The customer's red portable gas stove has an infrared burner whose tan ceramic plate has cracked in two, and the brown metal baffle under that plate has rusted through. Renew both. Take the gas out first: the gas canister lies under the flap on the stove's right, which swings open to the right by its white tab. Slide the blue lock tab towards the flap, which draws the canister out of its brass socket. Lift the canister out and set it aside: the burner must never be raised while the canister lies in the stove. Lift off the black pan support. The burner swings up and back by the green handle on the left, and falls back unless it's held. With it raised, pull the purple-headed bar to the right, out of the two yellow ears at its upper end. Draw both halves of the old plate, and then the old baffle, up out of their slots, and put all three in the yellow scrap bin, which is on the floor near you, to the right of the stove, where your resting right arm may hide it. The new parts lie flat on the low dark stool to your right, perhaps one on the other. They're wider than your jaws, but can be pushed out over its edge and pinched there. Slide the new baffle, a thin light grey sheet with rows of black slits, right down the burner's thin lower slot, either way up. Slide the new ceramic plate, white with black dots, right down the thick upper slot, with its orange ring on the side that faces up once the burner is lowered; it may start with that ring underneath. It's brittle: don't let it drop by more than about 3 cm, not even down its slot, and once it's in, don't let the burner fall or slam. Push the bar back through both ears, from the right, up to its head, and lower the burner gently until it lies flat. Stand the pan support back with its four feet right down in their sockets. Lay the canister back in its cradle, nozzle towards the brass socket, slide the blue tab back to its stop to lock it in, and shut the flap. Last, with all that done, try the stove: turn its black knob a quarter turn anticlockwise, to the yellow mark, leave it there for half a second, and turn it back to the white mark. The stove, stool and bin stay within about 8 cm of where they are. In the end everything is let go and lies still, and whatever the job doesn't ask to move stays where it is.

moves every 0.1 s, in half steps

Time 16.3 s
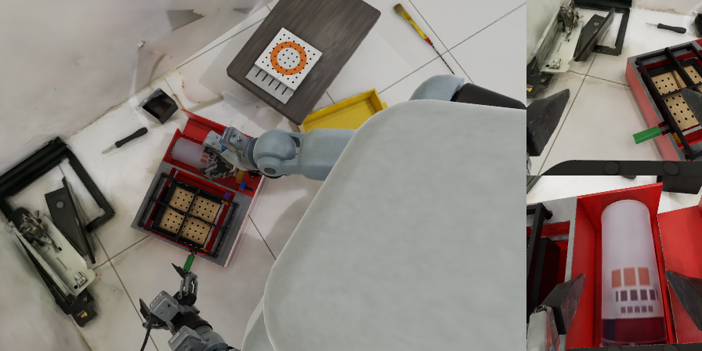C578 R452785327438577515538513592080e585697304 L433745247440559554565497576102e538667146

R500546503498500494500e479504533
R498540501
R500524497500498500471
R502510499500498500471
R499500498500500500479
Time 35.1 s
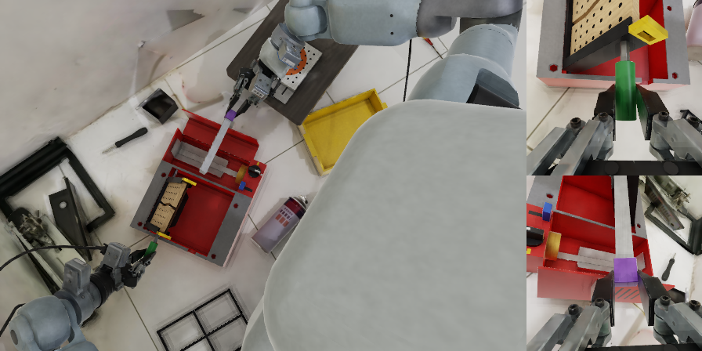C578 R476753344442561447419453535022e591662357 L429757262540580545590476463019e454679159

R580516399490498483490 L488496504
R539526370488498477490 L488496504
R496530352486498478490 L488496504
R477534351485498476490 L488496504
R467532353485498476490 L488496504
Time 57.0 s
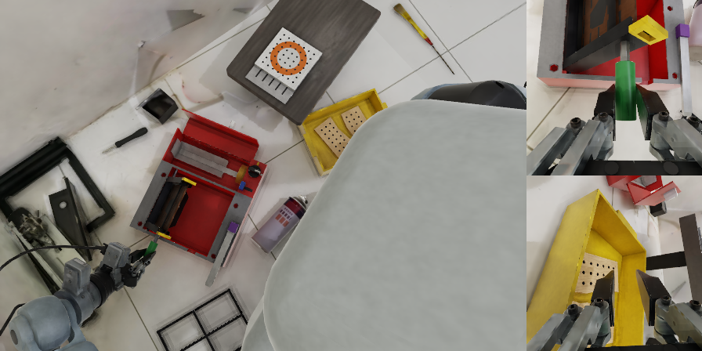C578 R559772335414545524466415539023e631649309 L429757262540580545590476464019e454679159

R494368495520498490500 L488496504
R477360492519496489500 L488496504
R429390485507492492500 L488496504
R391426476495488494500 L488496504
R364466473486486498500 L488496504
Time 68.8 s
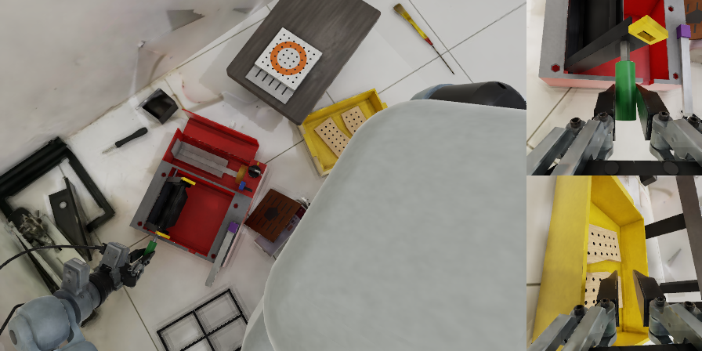C578 R567779340418542538478414547016e629658297 L429757262539580545590476464019e454679159

R520408493518500494512 L492498503
R504378499525498494509 L492498503
R497368502528498494500 L492498503
R469374512529498492500 L492498503
R447384522529498489500 L492498503
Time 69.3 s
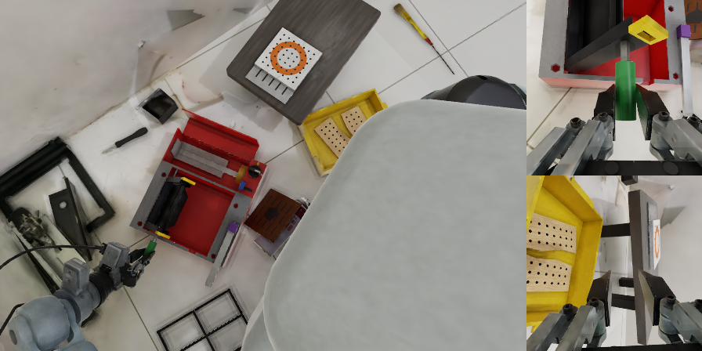C578 R567750341421539548470408525028e637633294 L429757262539580545590476464019e454679159

R412414535522498489500 L492498503
R392446542516498488500e504472522 L492498503
R375468549512498489500e499502536 L492498503
R371480550508498487500 L492498503
R375488549501500484500 L492498503
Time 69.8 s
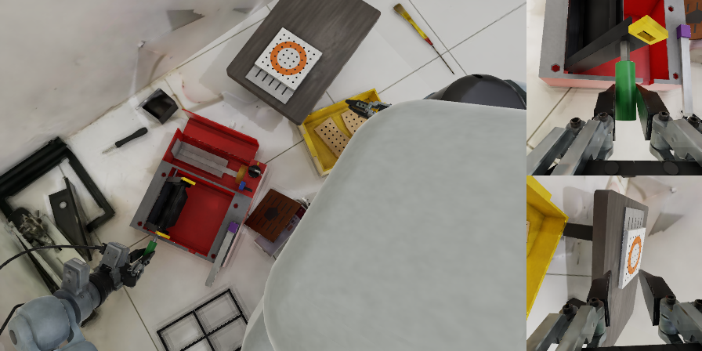C578 R542743352427545551456412515028e638628300 L429757262539580545590476464019e454679159

R381488547494500485500 L492498503
R393490544488500484500 L492498503
R401490540487500482500 L492498503
R413492537481502481500 L492498503
R419492532479502481500 L492498503
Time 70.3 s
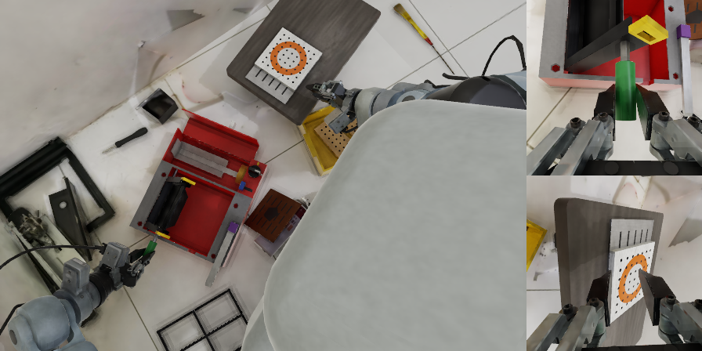C578 R520745361439566544440425529028e633635317 L429757262539580545590476464019e454679159

R425492533476502481500 L492498503
R426494534475502479500 L492498503
R428494538473504477500 L492498503
R430494536473504477500 L492498503
R436496534476502481500e428546585 L492498503
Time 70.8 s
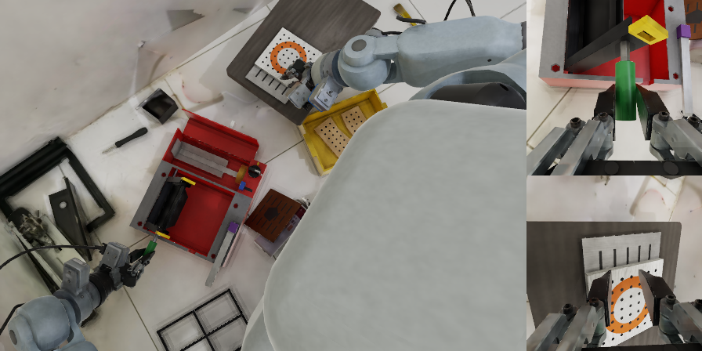C578 R506746367457587525428450548028e621643339 L429757262539580545590476464019e454679159

R442500535477504479500e426544574 L492498503
R456500527482504486500 L492498503
R463496527489502491500 L492498503
R484500512494500495500 L492498503
R493498510 L492498503
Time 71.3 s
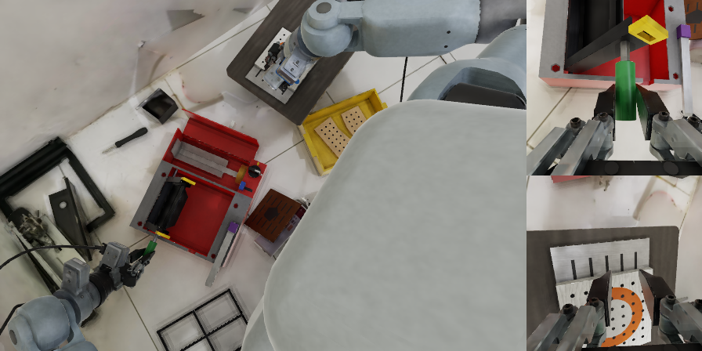C578 R498746371467593515424464554028e609650350 L429757262539580545590476464019e454679159

L492498503
L492498503
L492498503
L492498503
L492498503
L492498503
R505504479492498503494 L492498503
R509508459485496506494 L492498503
R519516424471492514495 L492498503
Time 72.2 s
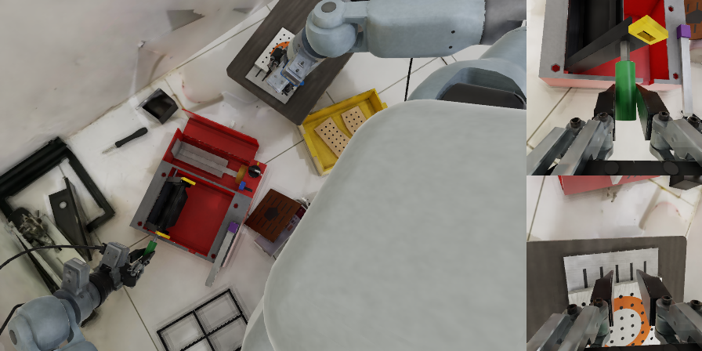C578 R498747365462593506424466555023e612649348 L429757262539580545590476464019e454679159

R525520395460488520500 L492498503
R538532383457488519500 L492498503
R539538380459488518500 L492498503
R536548377465490516500 L492498503
R535554378472494516500 L492498503
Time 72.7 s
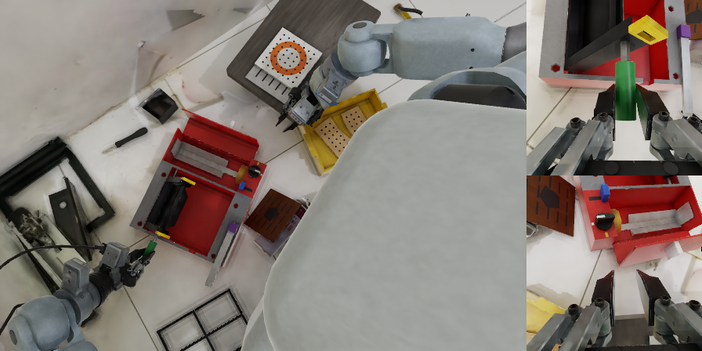C578 R504754338449582473423471556022e620650337 L429757262539580545590476464019e454679159

R534558371475494513500 L492498503
R534560371477494512500 L492498503
R529558374477494512500 L492498503
R527558378477494512500 L492498503
R522550397481496511500 L492498503
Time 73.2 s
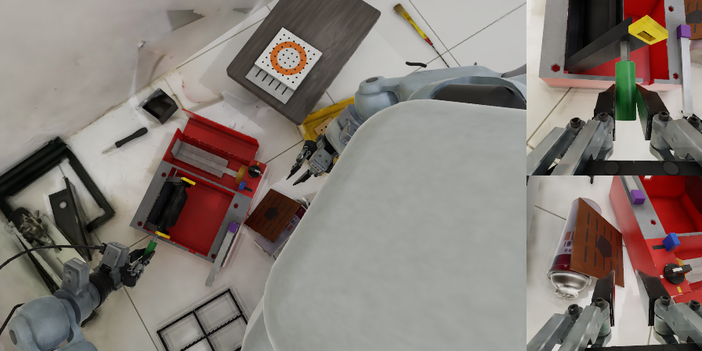C578 R511767306441567454423472557022e622658324 L429757262539580545590476464019e454679159

R519542414484496509500 L492498503
R512530442489498505500 L492498503
R508522460492498503500 L492498503
R501510482e494504505 L492498503
R498504494e497500510 L492498503
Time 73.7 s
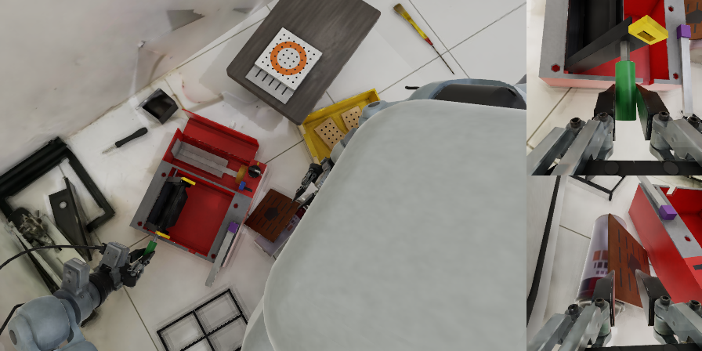C578 R514774292439559447423473558022e621664319 L429757262539580545590476464019e454679159

L492498503
L492498503
L492498503
L492498503
L492498503
L492498503
L492498503
R501506487501502502500 L492498503
R498514474 L492498503
R501518467501502502500 L492498503
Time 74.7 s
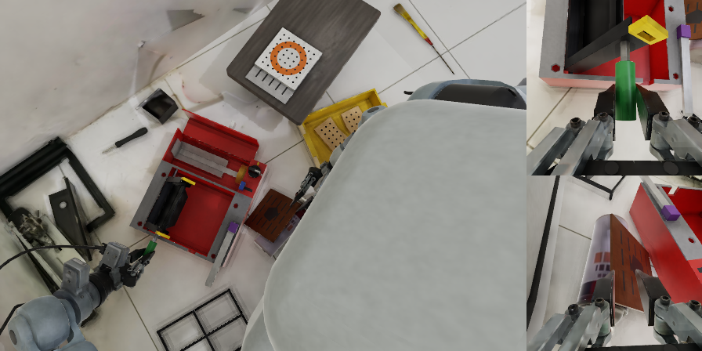C578 R514776289438559448424472558022e621665318 L429757262539580545590476464019e454679159

R497520475 L492498503
R493522488e489512505 L492498503
R492522496e485514513 L492498503
R494522502 L492498503
R493520500 L492498503
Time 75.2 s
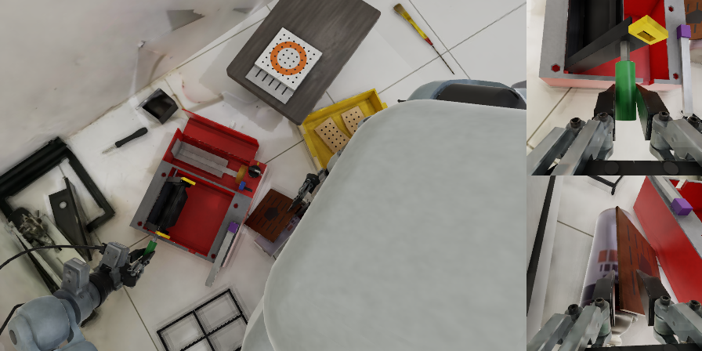C578 R512781287438559449424471559022e618668317 L429757262539580545590476464019e454679159

R494510499 L492498503
L492498503
L492498503
L492498503
L492498503
L492498503
L492498503
L492498503
R500500500500500500488 L492498503
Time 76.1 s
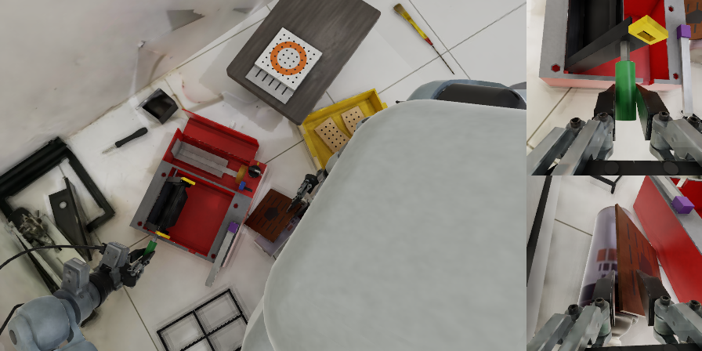C578 R512782287438559449424471559021e618669317 L429757262539580545590476464019e454679159

R500500500500500500488 L492498503
R500500500500500500491 L492498503
L492498503
L492498503
L492498503
R490490507500500500504 L492498503
R483478515 L492498503
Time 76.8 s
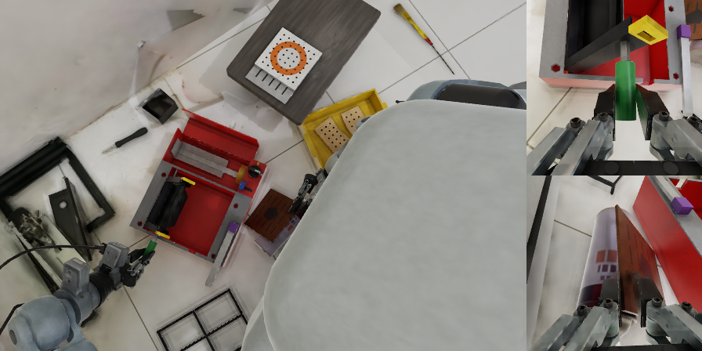C578 R511781287438559448424472559012e618669317 L429757262539580545590476464019e454679159

R474470522501500502490 L492498503
R469470525 L492498503
R466472528e491496531 L492498503
R465476530e488498534 L492498503
R470482527502498499494 L492498503
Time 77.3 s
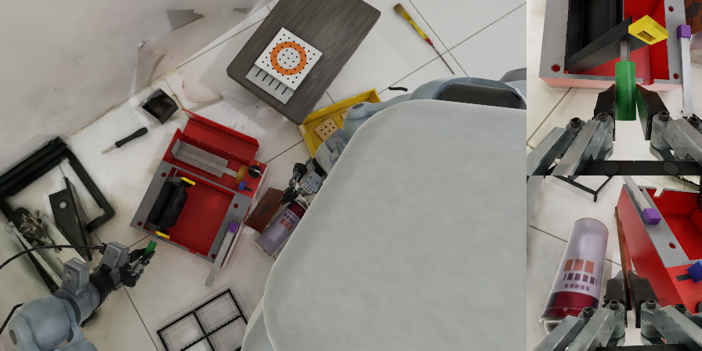C578 R504775293437559448424471559006e616668322 L429757262539580545590476464019e454679159

R472488523502498499495 L492498503
R483494515 L492498503
R494498509 L492498503
R498500507 L494498502
R499500506 L494500502
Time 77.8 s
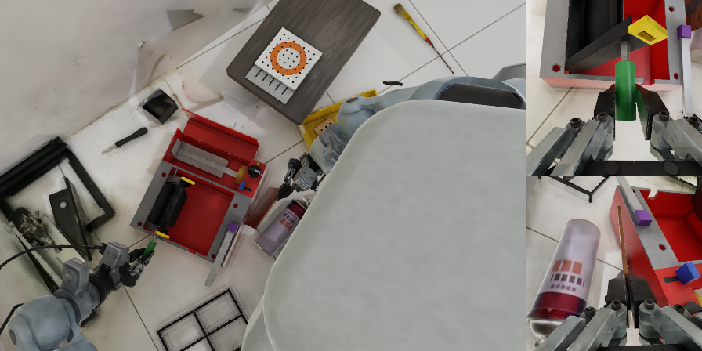C578 R501773295438559448424471558005e615669324 L429757262539580545590476464019e453679159

R499500506 L494500502
R499500506 L496500501
R499500506 L496500501
R499500506 L496500501
R498502504 L496500501
L496500501
R507484512 L496500501
R515466521 L496500501
R527444527501502502497 L496500501
R532432526 L496500501
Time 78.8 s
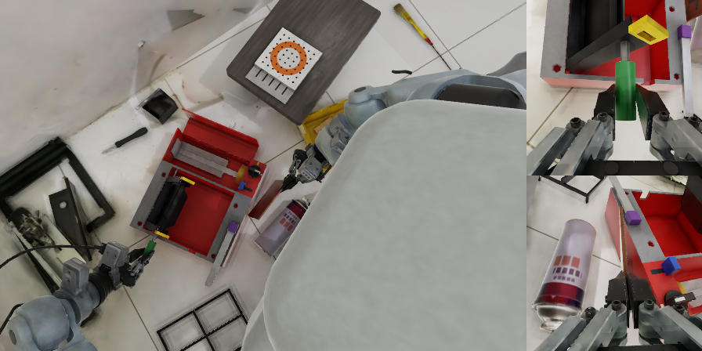C578 R505766300438560450425471559004e619660327 L428757262539580545590476464019e453679159

R553436528512506506497 L496500501
R567444528523512511497 L496500501
R589458514527518513497 L496500501
R595470515529522513497 L496500501
R601480520531526515497e551420411 L496500501
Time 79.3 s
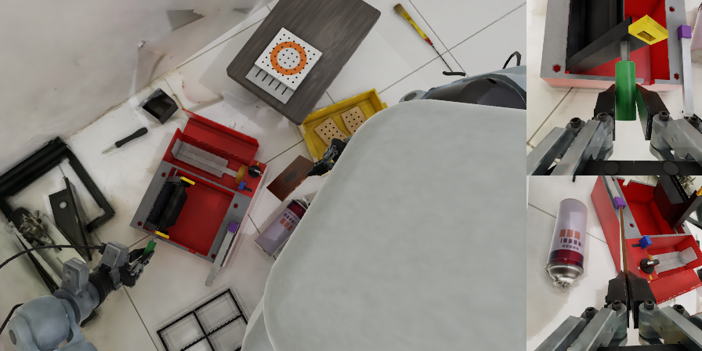C578 R522755309425561475438448559004e632638318 L428757262539580545590476464019e453679159

R600486528529528516497e537436408 L496500501
R604498540526528516497 L496500501
R605506552525530517497 L496500501
R604518575521534519497 L496500501
R607528588515536521497e494538472 L496500501
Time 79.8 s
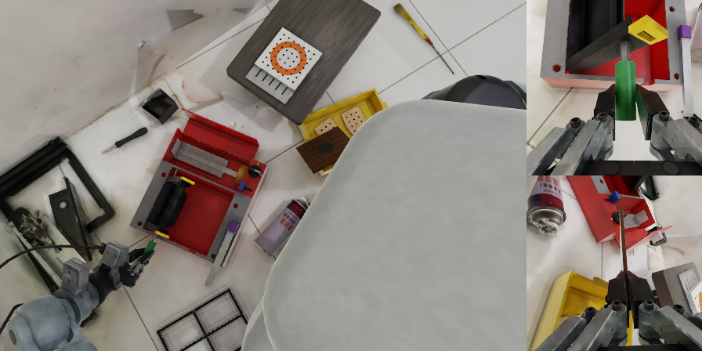C578 R546754324413547511466425558004e637633299 L428757262539580545590476464019e453679159

R590530585512530516497e490546500 L496500501
R576530566509522513497 L496500501
R550520545505516511497 L496500501
R537518530503512508497e490528517 L496500501
R517508513501506504497e495512524 L496500501
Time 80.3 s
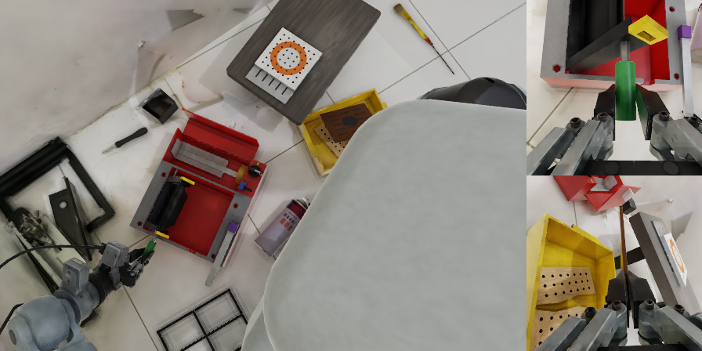C578 R560759339411537528484419556004e635642299 L428757262539580545590476464019e453679159

R506506501 L496500501
R499502496 L496500501
L496500501
L496500501
L496500501
L496500501
L496500501
L496500501
R498520501 L496500501
R496542505502498499497 L496500501
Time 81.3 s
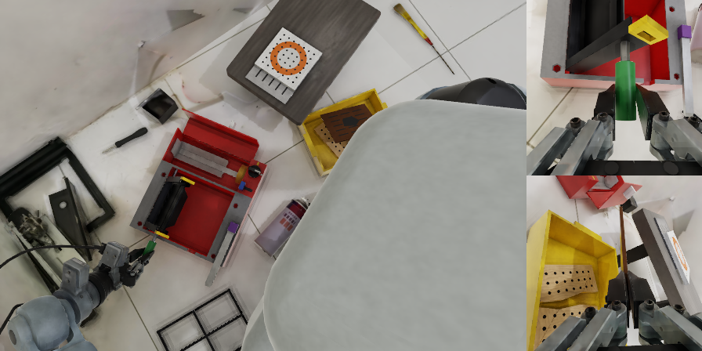C578 R560762339411537528484419556004e634645301 L428757262539580545590476464019e453679159

R496566508 L496500501
R497578512503498500497e464578529 L496500501
R499568508e465566533 L496500501
R501554504 L496500501
R503540500 L496500501
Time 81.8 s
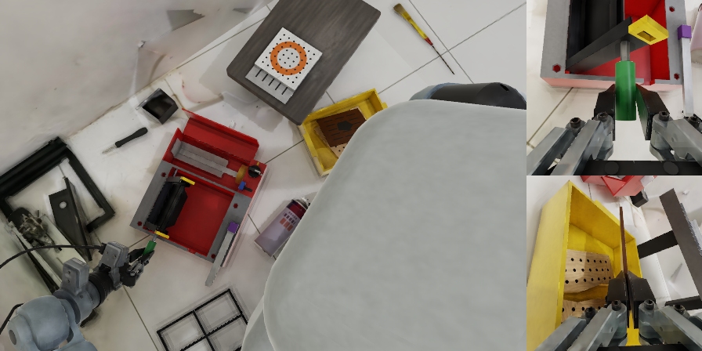C578 R560776340411536528484418555004e627659305 L428757262539580545590476464019e453679159

R502532499 L496500501
R500520500500500500514e487516519 L496500501
R500508500500500500513e493506525 L496500501
R500504497500498500511 L496500501
R502502496 L496500501
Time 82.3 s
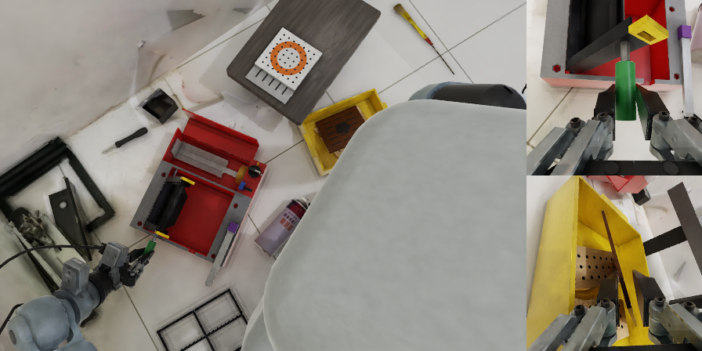C578 R560779341411536528484418555016e625663308 L428757262539580545590476464019e453679159

L496500501
L496500501
R500502497 L496500501
R500502497 L496500501
L496500501
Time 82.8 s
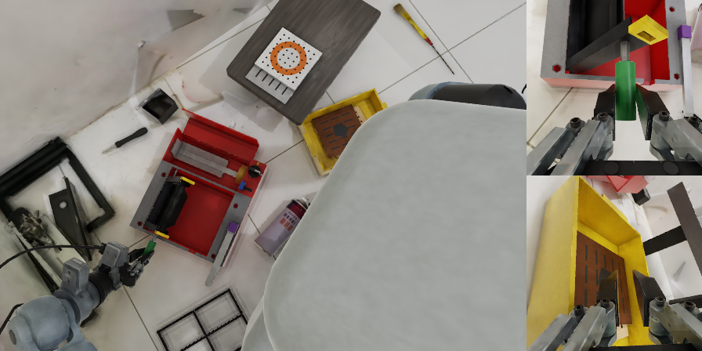C578 R560779341411536528484418555016e625662308 L428757262539580545590476464019e453679159

L496500501
L496500501
L496500501
R506480498 L496500501
R512460496 L496500501
R516420498522496499512 L496500501
R513390498540494498512e540414508 L496500501
R509368496554494500509e539408499 L496500501
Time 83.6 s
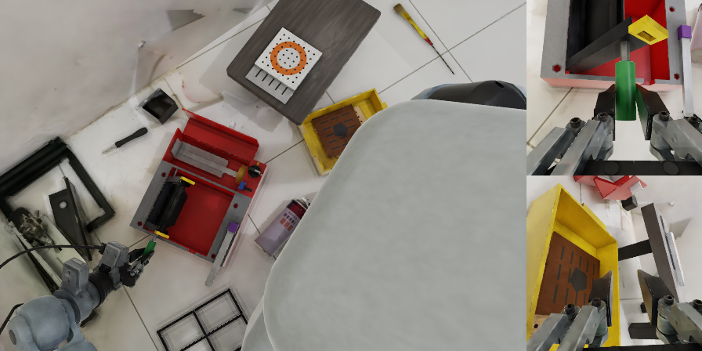C578 R562766340411533531482411542026e630651309 L428757262539580545590476464019e453679159

R504360495563492498500 L496500501
R466384508563494491500 L496500501
R429408525558498485500 L496500501
R388442540547500483500 L496500501
R371470545537504480500 L496500501
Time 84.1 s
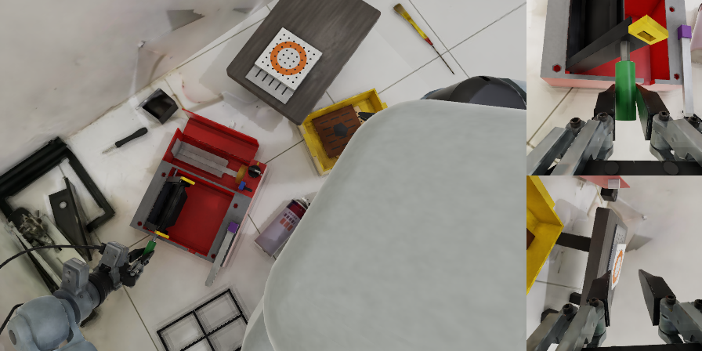C578 R549743345413526542466406489028e636636307 L428757262539580545590476464019e453679159

R367482545527506480500e495516504 L496500501
R369486544521506482500 L496500501
R387488543511508482500 L496500501
R401490538501508482500e491524509 L496500501
R412490532495508479500e493524498 L496500501
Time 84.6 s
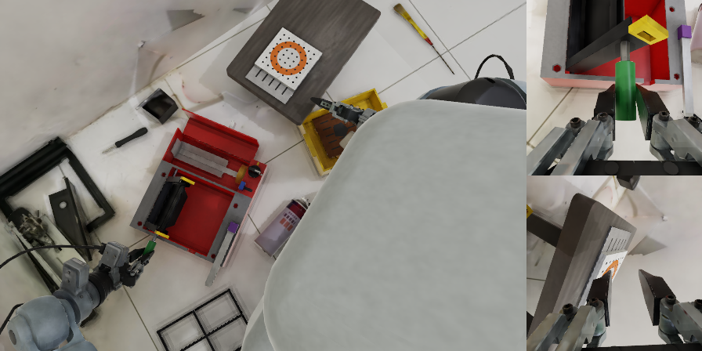C578 R523744355423540550446418483028e634641311 L428757262539580545590476464019e453679159

R418488537493512480500 L496500501
R429486535481514481500 L496500501
R440490529470514482500 L496500501
R447488526464514482500e484524526 L496500501
R450488529464514482500e479538525 L496500501
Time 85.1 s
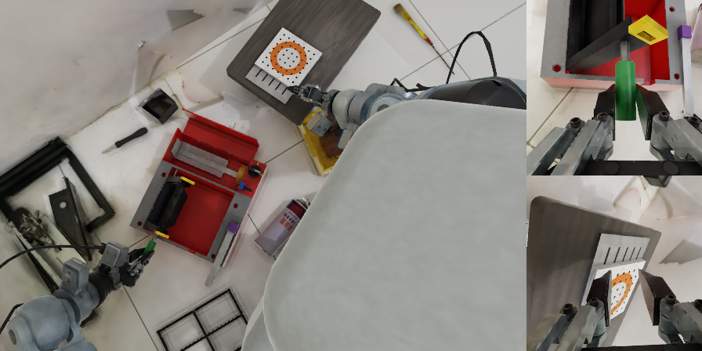C578 R511747361442567546429431510028e630647318 L428757262539580545590476464019e453679159

R453486534463518483500 L496500501
R454486536461516481500 L496500501
R454486536461516481500 L496500501
R454488539461518481500 L496500501
R460492540464516482500 L496500501
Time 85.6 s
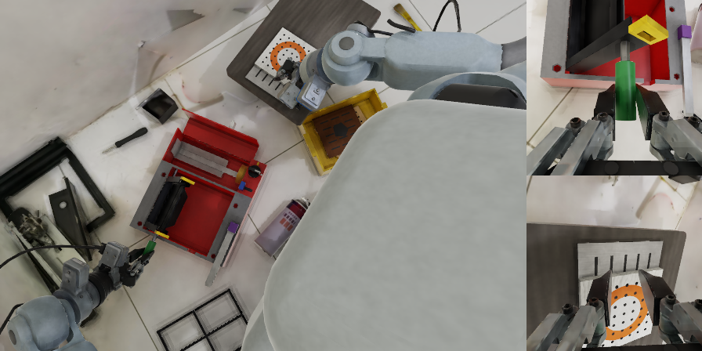C578 R503747366463590522421457545028e618658333 L428757262539580545590476464019e453679159

R466494538469514485500 L496500501
R475496531480512490500 L496500501
R482498523487508492500 L496500501
R490498510492504496500 L496500501
R496498508 L496500501
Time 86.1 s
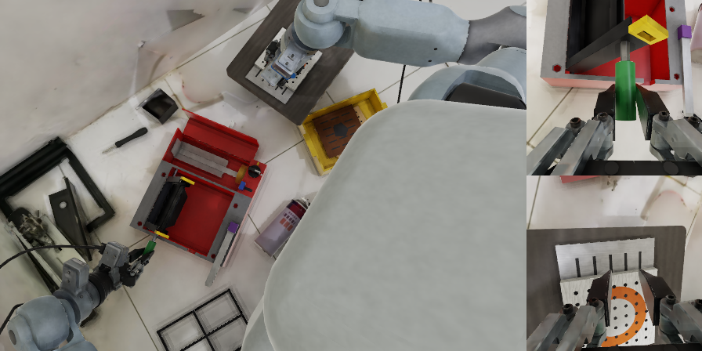C578 R498746371471595511422470555028e606663343 L428757262539580545590476464019e453679159

L496500501
L496500501
L496500501
L496500501
L496500501
L496500501
R500506500496500491500 L496500501
R500512497491500484500 L496500501
R496516501485500476500 L496500501
R494522499480500470500 L496500501
